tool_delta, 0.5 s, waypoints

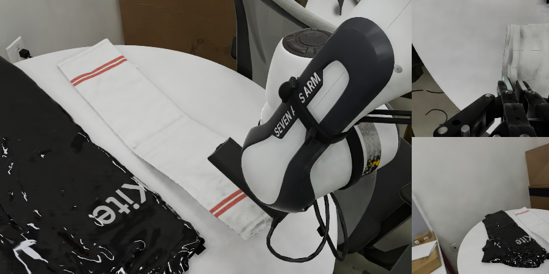R 113 696 474, -2 100 2, -65 -3 76, 9. Camera 788, 0 74 67, 100 0 0

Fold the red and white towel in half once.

R493469370491500498491
